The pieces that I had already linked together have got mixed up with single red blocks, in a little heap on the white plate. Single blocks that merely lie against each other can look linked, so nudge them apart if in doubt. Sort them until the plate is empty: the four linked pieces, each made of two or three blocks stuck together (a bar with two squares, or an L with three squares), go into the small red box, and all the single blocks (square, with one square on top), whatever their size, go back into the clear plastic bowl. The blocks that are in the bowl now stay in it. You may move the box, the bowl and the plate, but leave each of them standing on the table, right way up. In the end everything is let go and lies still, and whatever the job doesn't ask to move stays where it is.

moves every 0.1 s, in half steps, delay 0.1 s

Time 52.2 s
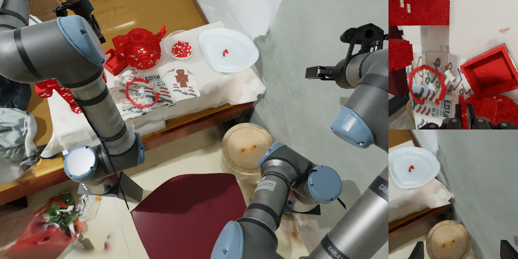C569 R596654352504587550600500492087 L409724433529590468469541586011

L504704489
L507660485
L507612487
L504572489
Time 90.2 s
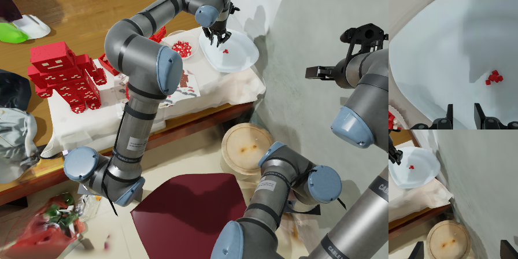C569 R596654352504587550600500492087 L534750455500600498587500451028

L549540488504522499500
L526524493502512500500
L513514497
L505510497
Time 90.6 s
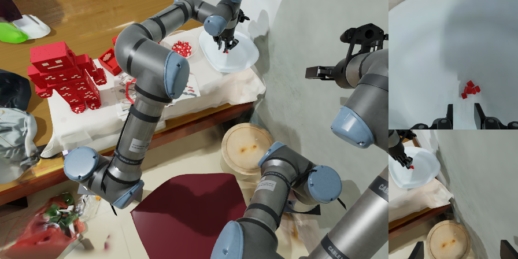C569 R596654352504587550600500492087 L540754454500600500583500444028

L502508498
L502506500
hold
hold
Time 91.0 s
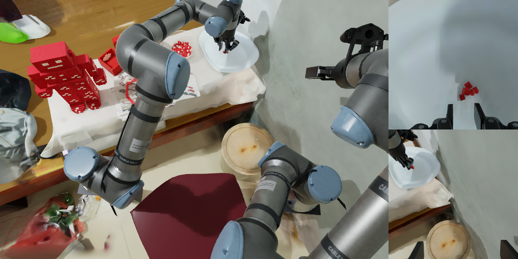C569 R596654352504587550600500492087 L540755454500600500582500443028

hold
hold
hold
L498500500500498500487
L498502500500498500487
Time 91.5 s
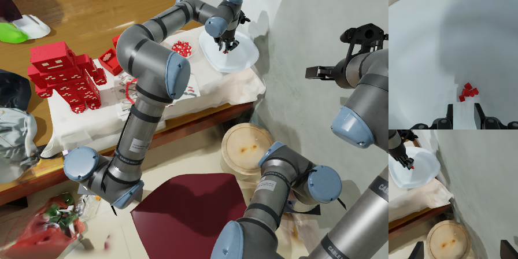C569 R596654352504587550600500492087 L541755454500600500582500443028

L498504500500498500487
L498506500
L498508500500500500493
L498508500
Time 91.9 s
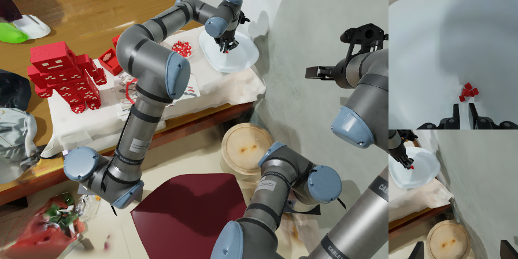C569 R596654352504587550600500492087 L540755454500600500583500443015

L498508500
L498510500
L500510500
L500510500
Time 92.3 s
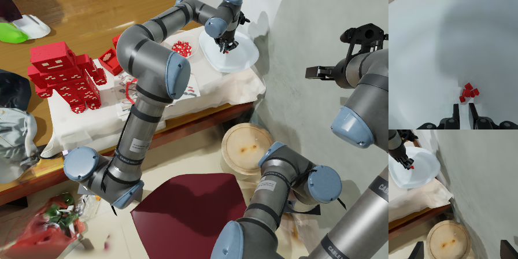C569 R596654352504587550600500492087 L540756454500600500582500443015

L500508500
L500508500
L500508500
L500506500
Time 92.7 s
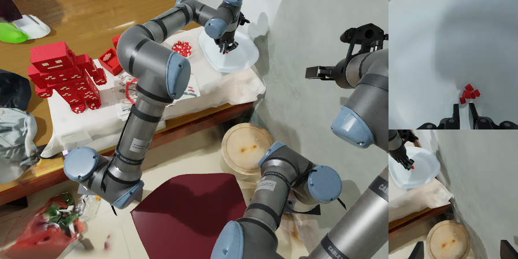C569 R596654352504587550600500492087 L540757454500600500582500443015

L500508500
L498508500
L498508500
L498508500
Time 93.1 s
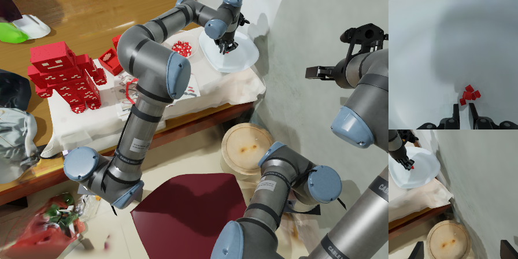C569 R596654352504587550600500492087 L540758454500600500582500443015

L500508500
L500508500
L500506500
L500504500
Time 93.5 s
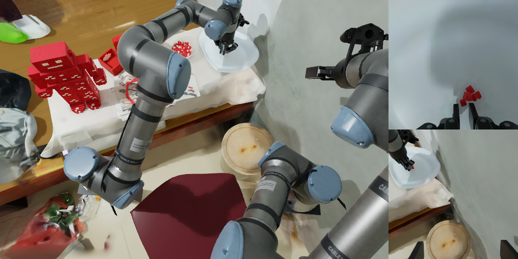C569 R596654352504587550600500492087 L540759454500600500582500443015

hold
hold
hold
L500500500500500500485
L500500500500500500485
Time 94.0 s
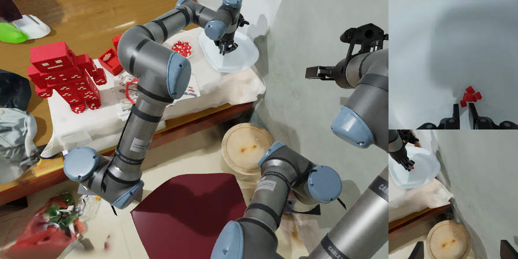C569 R596654352504587550600500492087 L540759454500600500582500443015

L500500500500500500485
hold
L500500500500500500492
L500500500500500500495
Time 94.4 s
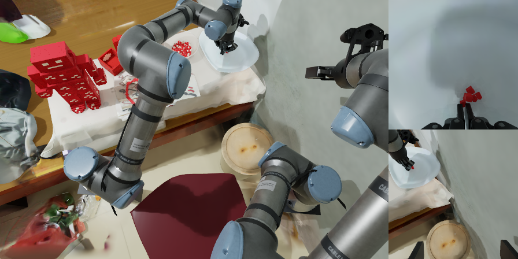C569 R596654352504587550600500492087 L540759454500600500582500443006

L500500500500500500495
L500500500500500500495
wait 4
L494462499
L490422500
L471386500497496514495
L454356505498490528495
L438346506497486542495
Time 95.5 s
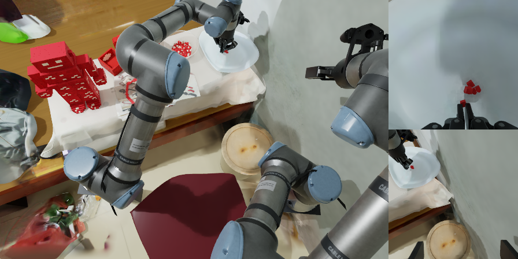C569 R596654352504587550600500492087 L538751454497600499583502444006

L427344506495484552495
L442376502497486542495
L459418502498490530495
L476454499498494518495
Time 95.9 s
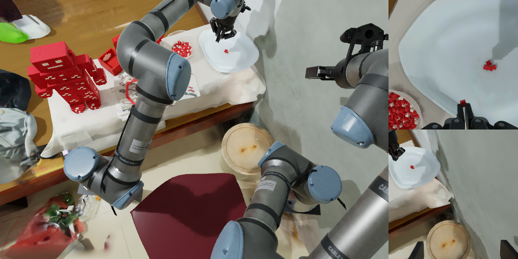C569 R596654352504587550600500492087 L530735455478597497584517449006

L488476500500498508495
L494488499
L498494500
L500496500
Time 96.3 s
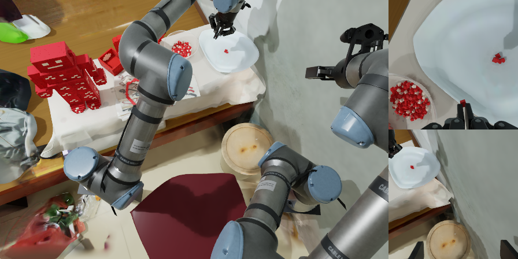C569 R596654352504587550600500492087 L529732454474597496584520450006

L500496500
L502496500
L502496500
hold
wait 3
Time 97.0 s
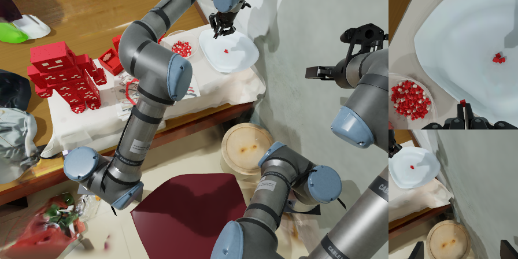C569 R596654352504587550600500492087 L529731454474597497584521450006

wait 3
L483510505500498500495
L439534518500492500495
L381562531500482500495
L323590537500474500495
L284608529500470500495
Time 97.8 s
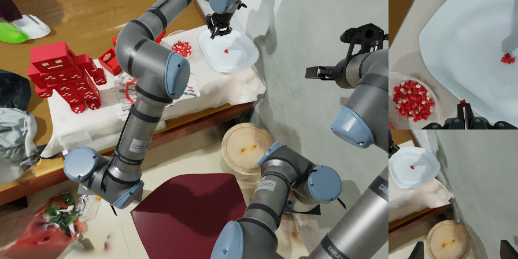C569 R596654352504587550600500492087 L521736457475597496586520453006

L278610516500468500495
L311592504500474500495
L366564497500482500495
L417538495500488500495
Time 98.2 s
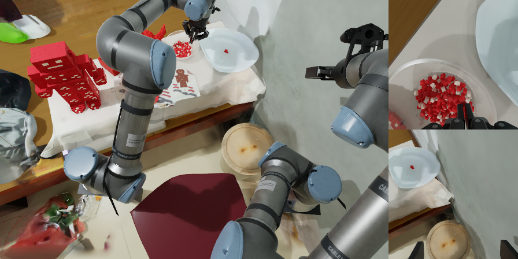C569 R596654352504587550600500492087 L496748459476597493591520464006

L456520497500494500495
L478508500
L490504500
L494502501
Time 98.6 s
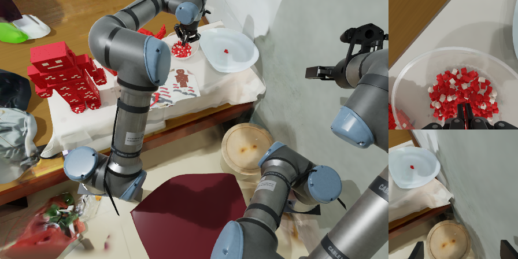C569 R596654352504587550600500492087 L491751459476597492592520466006

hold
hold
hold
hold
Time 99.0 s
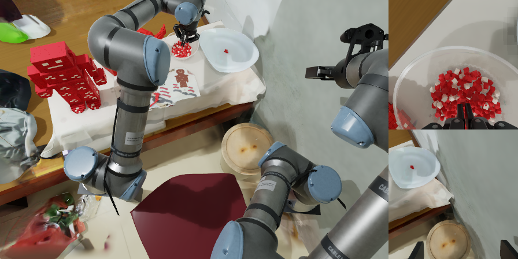C569 R596654352504587550600500492087 L490751459476597492592520467006

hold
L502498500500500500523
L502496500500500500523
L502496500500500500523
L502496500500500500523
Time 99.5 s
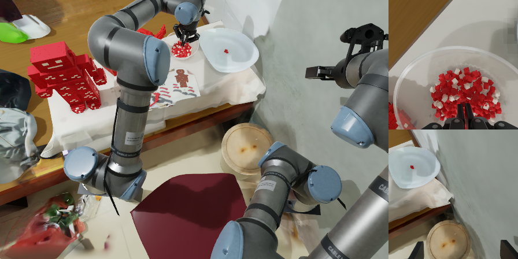C569 R596654352504587550600500492087 L490751459476597492592520467011

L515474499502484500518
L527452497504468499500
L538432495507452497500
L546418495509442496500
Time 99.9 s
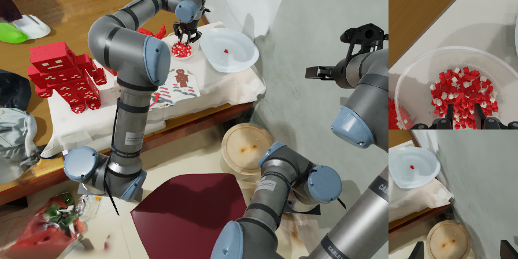C569 R596654352504587550600500492087 L492747459477597491594520474029

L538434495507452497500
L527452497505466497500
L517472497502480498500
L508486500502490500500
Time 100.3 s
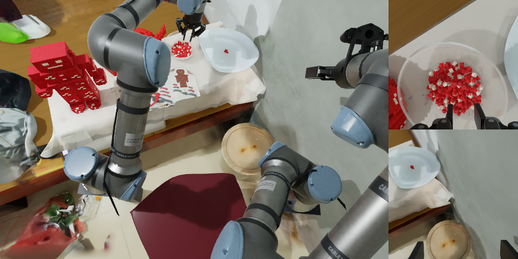C569 R596654352504587550600500492087 L496740458480597490598520493029

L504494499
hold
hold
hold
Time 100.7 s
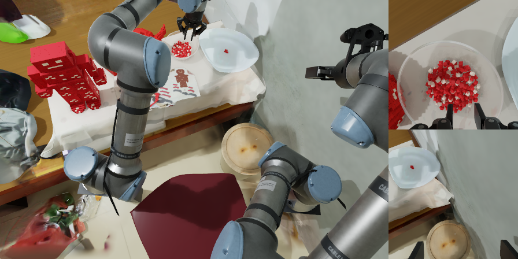C569 R596654352504587550600500492087 L497739458480597490598520495029

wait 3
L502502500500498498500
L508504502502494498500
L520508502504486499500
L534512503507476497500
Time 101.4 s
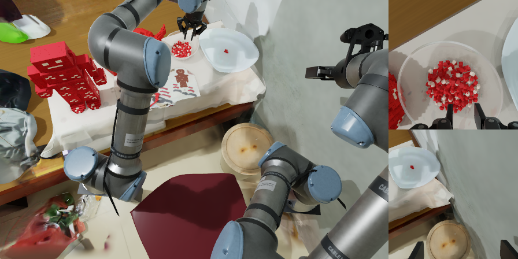C569 R596654352504587550600500492087 L497739458480597490598520496029

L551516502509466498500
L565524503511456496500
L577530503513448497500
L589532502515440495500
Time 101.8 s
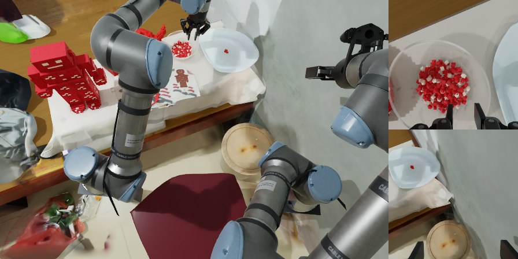C569 R596654352504587550600500492087 L504740459482598492598518512029

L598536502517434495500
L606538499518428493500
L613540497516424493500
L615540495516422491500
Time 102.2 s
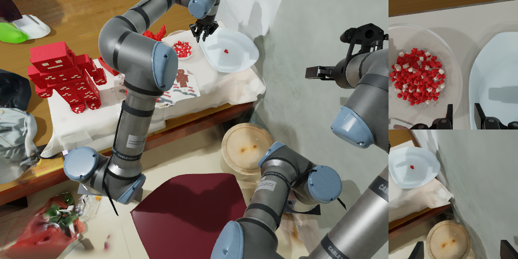C569 R596654352504587550600500492087 L515744459487599495591514539029

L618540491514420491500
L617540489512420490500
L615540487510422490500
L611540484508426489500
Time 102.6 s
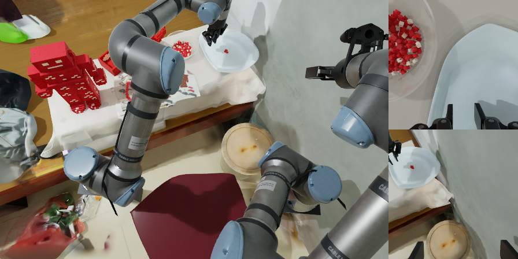C569 R596654352504587550600500492087 L529748458492600497573508567029

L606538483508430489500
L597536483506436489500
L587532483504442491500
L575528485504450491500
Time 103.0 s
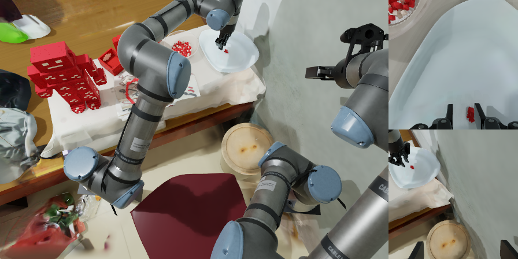C569 R596654352504587550600500492087 L541751456497600499552502586029

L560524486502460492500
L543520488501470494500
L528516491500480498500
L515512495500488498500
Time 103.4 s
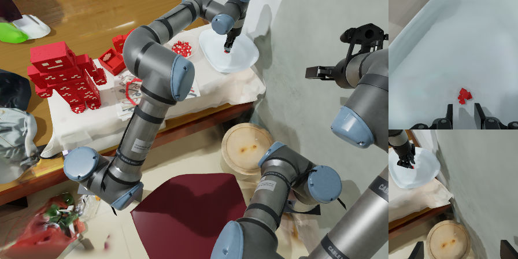C569 R596654352504587550600500492087 L548753455500600500537500593029

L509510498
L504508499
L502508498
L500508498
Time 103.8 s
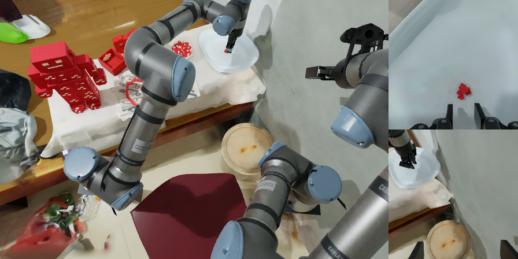C569 R596654352504587550600500492087 L549754455500600501535499594029

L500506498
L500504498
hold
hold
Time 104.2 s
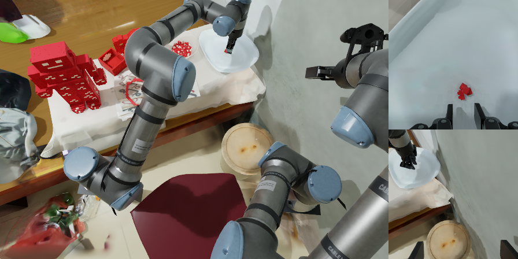C569 R596654352504587550600500492087 L549755454500600500535500594029

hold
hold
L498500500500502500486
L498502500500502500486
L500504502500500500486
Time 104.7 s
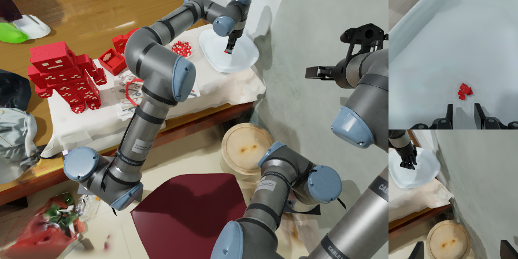C569 R596654352504587550600500492087 L549755454500600500535500594029

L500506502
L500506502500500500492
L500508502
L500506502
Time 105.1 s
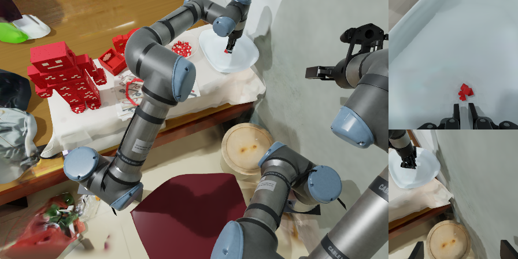C569 R596654352504587550600500492087 L549756454500600500535500594014

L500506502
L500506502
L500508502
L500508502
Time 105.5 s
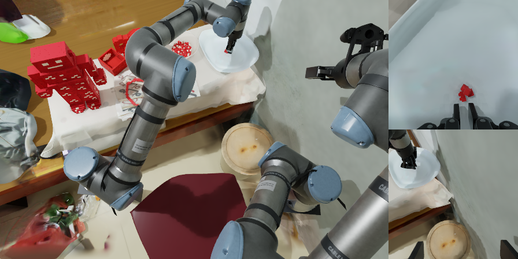C569 R596654352504587550600500492087 L549756454500600500535500594014

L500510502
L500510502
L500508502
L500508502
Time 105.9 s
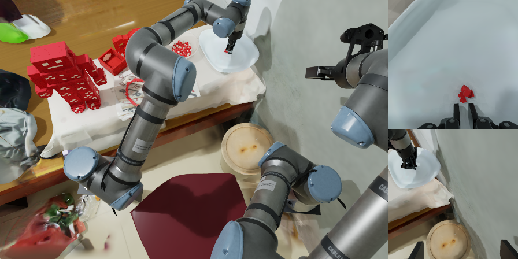C569 R596654352504587550600500492087 L549757454500600500535500593014

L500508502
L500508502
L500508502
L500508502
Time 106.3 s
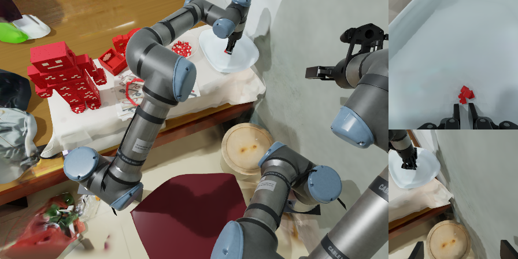C569 R596654352504587550600500492087 L549758454500600500535500593014

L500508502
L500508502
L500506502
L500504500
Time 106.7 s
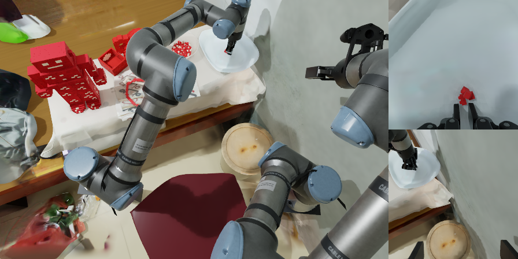C569 R596654352504587550600500492087 L549759454500600500535500593014

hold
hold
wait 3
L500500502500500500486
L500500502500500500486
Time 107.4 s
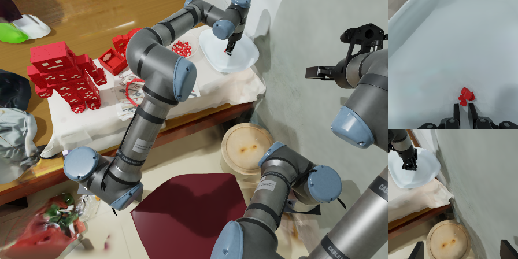C569 R596654352504587550600500492087 L549759454500600500535500594014

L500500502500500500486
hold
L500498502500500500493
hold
